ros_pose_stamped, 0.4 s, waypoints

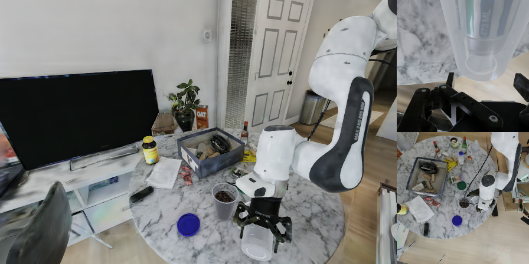R 321 312 85, -14 31 -94, -93 -36 1, 88. Camera 238 612 586, 66 -61 -45, -69 -73 -2
pose: {position: {x: 0.3208, y: 0.3123, z: 0.0850}, orientation: {x: -0.813, y: 0.556, z: 0.146, w: 0.091}}
gripper: {position: 0.0884}

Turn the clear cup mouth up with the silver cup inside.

pose: {position: {x: 0.3211, y: 0.3064, z: 0.0559}, orientation: {x: -0.833, y: 0.524, z: 0.150, w: 0.090}}
gripper: {position: 0.0886}
